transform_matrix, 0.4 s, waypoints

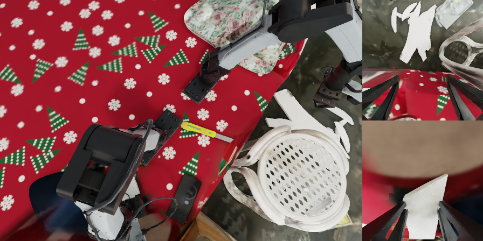R 93 -387 352, -4 4 -100, -46 -89 -2, 55. L 379 364 414, 25 4 -97, 18 -98 0, 92. Camera 142 -181 1110, -15 18 -97, 77 64 0
right matrix: 0.888 -0.458 -0.036 0.093 -0.456 -0.889 0.039 -0.387 -0.050 -0.019 -0.999 0.352; gripper: 0.055
left matrix: 0.953 0.178 0.247 0.379 0.173 -0.984 0.040 0.364 0.250 0.004 -0.968 0.414; gripper: 0.092

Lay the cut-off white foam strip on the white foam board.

right matrix: 0.884 -0.465 -0.035 0.091 -0.465 -0.885 0.022 -0.387 -0.041 -0.003 -0.999 0.404; gripper: 0.050
